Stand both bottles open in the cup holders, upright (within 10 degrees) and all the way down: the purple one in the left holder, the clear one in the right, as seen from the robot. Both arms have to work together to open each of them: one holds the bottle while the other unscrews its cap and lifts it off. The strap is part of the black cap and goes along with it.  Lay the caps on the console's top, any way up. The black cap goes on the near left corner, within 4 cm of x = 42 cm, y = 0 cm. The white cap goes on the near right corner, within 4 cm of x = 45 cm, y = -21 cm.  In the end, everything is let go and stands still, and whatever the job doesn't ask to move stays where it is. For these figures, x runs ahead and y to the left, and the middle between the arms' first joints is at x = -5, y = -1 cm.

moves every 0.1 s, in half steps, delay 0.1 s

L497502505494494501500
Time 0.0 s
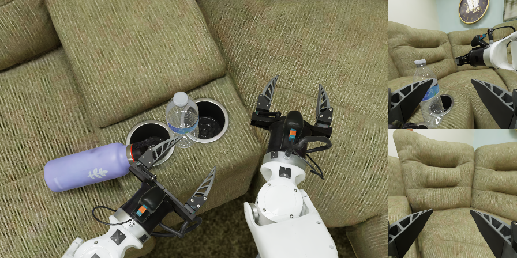C571 R552719349523511597597495477081e550662226 L502720314566501575574513434082e450656218

L491504510489488502500
L485504511485482503500
L478510513479476503500
L480506514479476503500
L478506515479474503500
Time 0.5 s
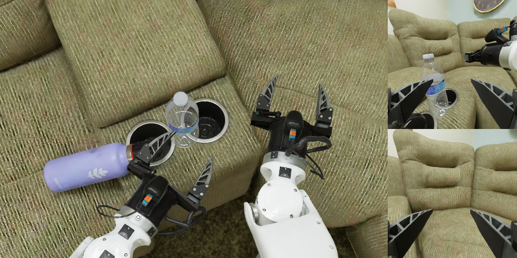C571 R552719349523511597597495477081e550662226 L500721319553514584584506446082e443658212

L479504518477474501500
L484504515479476501500
L489500510487486501500
L492502508490488500500
L485506511489486502500
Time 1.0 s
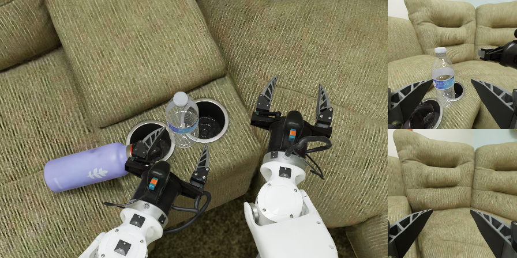C571 R552719349523511597597495477081e550662226 L495723323536529589593500462082e441658209

L491502510489486502500
L498500510490488500500
L498500510490488500500
L496500509490488500500
L501498506494492499500
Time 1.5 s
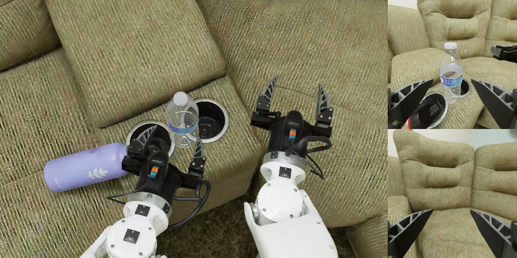C571 R552719349523511597597495477081e550662226 L492724326524539589597499474082e442659209

L501498502
hold
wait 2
L504510519496500499500
L507518537494500501500
R497494495494496501464 L513516555
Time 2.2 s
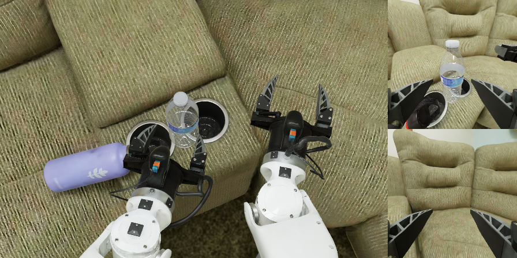C571 R552719349523511597597495477081e551662225 L492726328523542588597497476082e445658211

R492490492485492503464 L520516562
R490482483479486503477 L517514556
R491478477472484504495 L518508546
R492474475472484504500 L512500528500500498460
R489474477472482504500 L509494513500500498460
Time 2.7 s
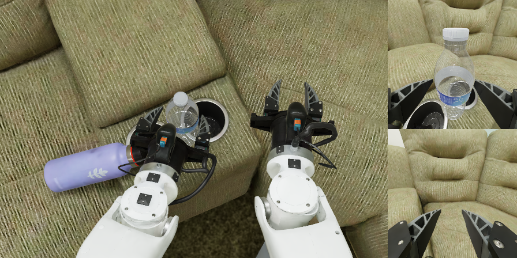C571 R548715347512530595599495489046e555664215 L495731339522543587597497476075e458653225

R489472479470482503500 L505494505502500500460
R492470482472482504500 L501496504502500500460
R490468483472482505500 L501496504500500500460
R492470484470482503500 L501496502500500500460
R489464487475482502500 L502478499502502500490
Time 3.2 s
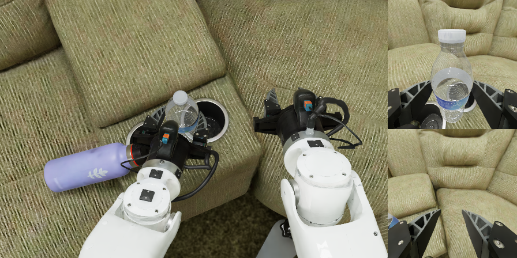C571 R544711340495557582600499507046e561664211 L496731340522543587597497477064e459652226

R486462488475482502500 L501460494503502503490
R479460485475480500500 L506458485508510510490
R475454486480476497500 L510468478509518515490
R465454481483472494500 L512484476512524519490
R464452479483470492500 L513490479513526522490
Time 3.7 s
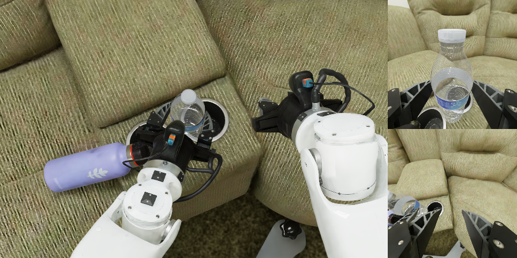C571 R536703334479575563596505526046e571661220 L499722337528540587594506468064e450655221

R470454472483466486500e665394610 L516494477513526524490
R475450469480464481500e640376619 L517488481515526524490
R473456467480462479500e603372620 L517490481515526522490
R475456477484464480500e565376613 L517490481515526522490
R478466499491474485500 L512492486510520517490
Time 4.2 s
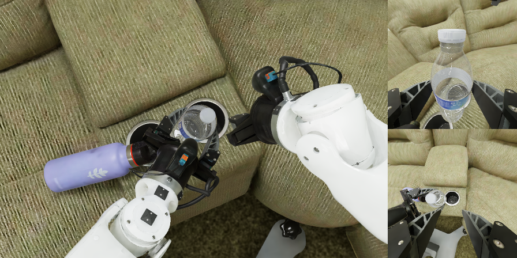C571 R522696323469586540585506552046e596642241 L504721331540537584580529449064e443654220

R473480510496482491500 L505492495508512510490
R467496500495486495500 L502492499507508506490
R472498497495488497500 L505494497505506505490
R481494502498492500500 L502496499
R485496503500494500500 L501496502
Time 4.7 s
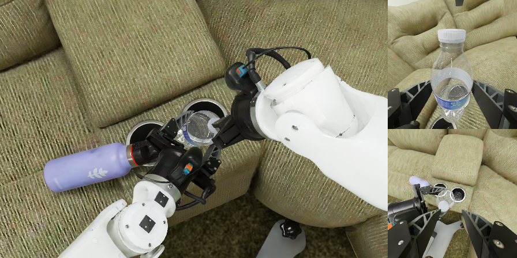C571 R516694321470591530577505564046e596630255 L506720329545536582572538443064e441653220

R484502498498496500500e495476521 L499496504
R483504496496496499500e494472525 L499496504
R492496506499496496500 L500498502
R492496506500496498500
R484502496498494500500
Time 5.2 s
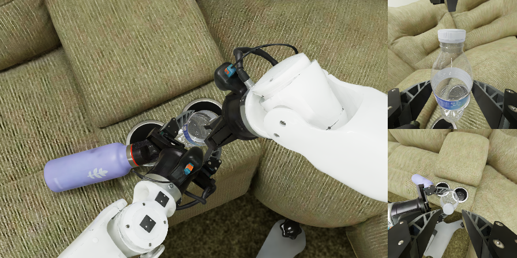C571 R513695320470592526574505567046e595625259 L506720329545536582572539443064e441653220

R487504495e495474519
R490502498e498474518
R504492509
R504494509
hold
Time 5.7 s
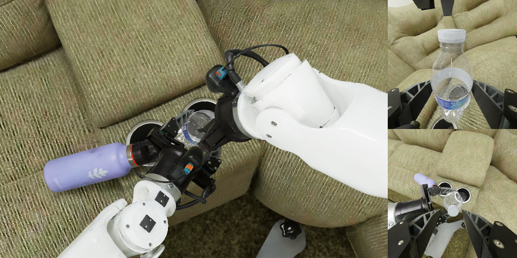C571 R511696319469592525573506569046e594623261 L506720329545536582572539443064e441653220

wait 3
R501506502
R499512504
R497518503
R493522504e489482518
R493522502e489476520
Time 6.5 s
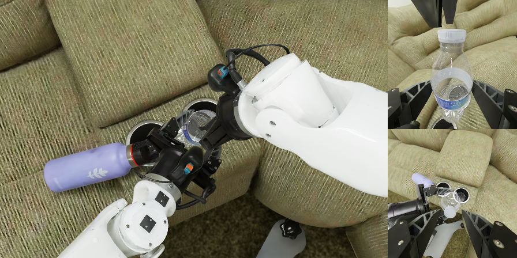C571 R511700320470592524573506568046e593622262 L506720329545536582572539443064e441653220

R496510509503498497500
R492500508502500499460
R492502498500500500460
R496500499500500500469
R500500502500500500475
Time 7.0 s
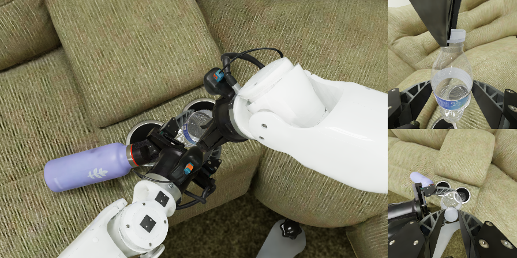C571 R510701321471592525573505568026e592620264 L506720329545536582572539443064e441653220

R500500502500500500475
R500500500500500500475
R500500500508474494490
R500500500515450487490
R502496500521432480490
R501496502527418476490e490432531
R501494504528414476490e487430530 L502496500
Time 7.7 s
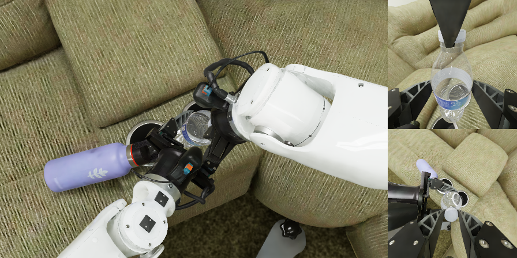C571 R510702321470592525539488591026e591614267 L505721329545537582572539443064e441653220

R501490506528412476490 L501494502
R501492504529412474490 L501494502
R501492504531414475490 L501496502
R501494504526426479490
R501496502519440482490
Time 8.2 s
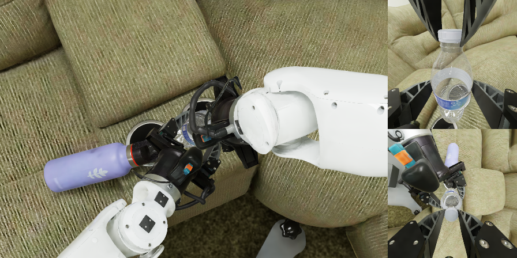C571 R510702321470592525459463583026e588600273 L505720329545536582572539443064e440653220

R504484499511468490490
R507474496503492497490
R510470492 L498504500
R508470492e524494487 L497506497
R507482496e517500490 L495506497
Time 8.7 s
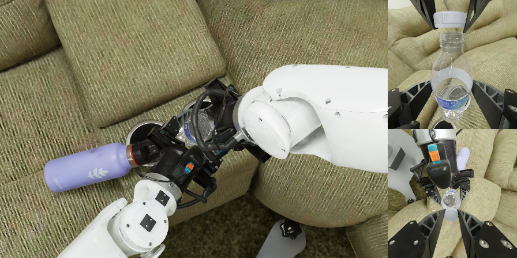C571 R511696320470592525440461570026e589595273 L506719329546535582572539443064e441653220

R505496495 L496506499
R506504493 L494506499
R503502495 L496504499
R503502497
R503502497
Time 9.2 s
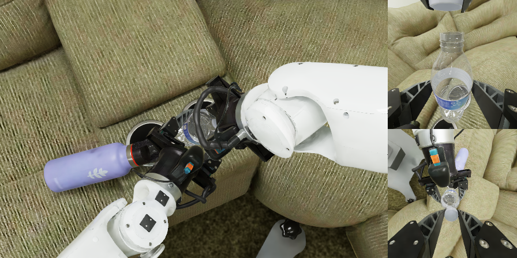C571 R512695320470592526440461570026e590595272 L506720329545536582572539443064e441653220

R502502499
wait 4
R512500501497508503490
R522500501495516505490
R535500507494526507490
R542498506493532511490
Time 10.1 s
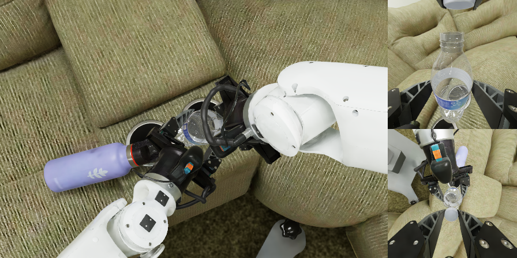C571 R516696320470592525450463578026e594596270 L506720329545536582572539443064e441653220

R548506508491534512490
R550514508491534510490
R548528508491534510490
R544536507491534510490
R544544507489534510490
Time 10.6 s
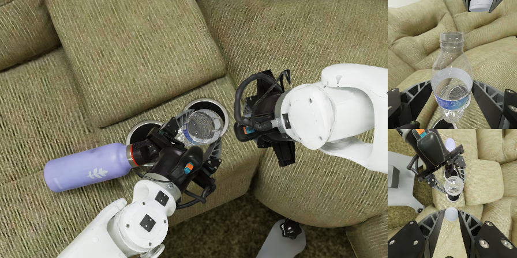C571 R526699322469591527477465591026e600599265 L506720329545536582572539443064e441653220

R540546506489534510490
R531554508489534510490
R521560507489534510490
R504568507491534510490
R492572506491532510490
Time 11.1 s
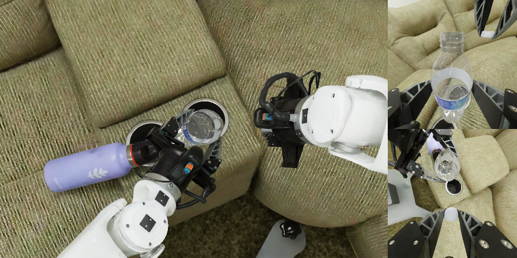C571 R534711325469590529511473596026e600606263 L506720329545536582572539443064e441653220

R485578504489530510490
R482576508489532510490e462564503
R485548501492518506490e478544499
R487554495492518506490
R486564507492528508490
